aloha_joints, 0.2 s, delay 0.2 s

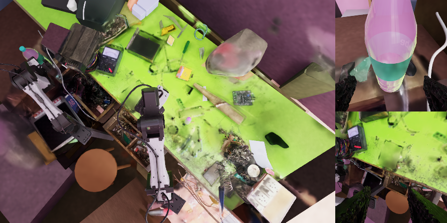R joints 41 113 140 -88 -8 40, 307 -6 612, 26 42 -87, 10 -91 -40, 53. L joints 72 157 66 67 0 0, 164 822 174, 28 86 -42, 95 -30 2, 93. Camera 198 -189 1506, 15 11 -98, 58 -82 0
[1.264, 2.747, 1.148, 1.176, 0.004, 0.000, 0.99, 0.712, 1.975, 2.436, -1.536, -0.139, 0.701, 0.56]

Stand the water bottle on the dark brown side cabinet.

[1.265, 2.687, 1.124, 1.172, 0.003, 0.004, 1.00, 0.712, 1.975, 2.436, -1.536, -0.139, 0.701, 0.55]
